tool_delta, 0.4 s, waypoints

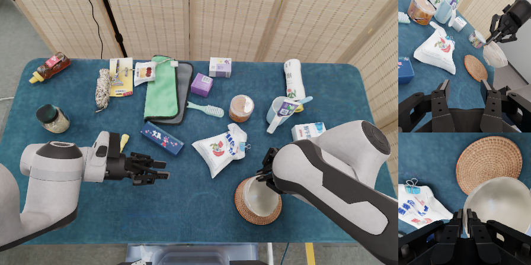R 201 691 143, -37 93 -2, 9 1 -100, 6. L -90 693 159, 91 40 2, 30 -64 -71, 46. Camera 831, 2 93 37, 100 -3 0

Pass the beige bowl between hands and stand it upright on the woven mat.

R529500539481544505494 L476447429549485491499
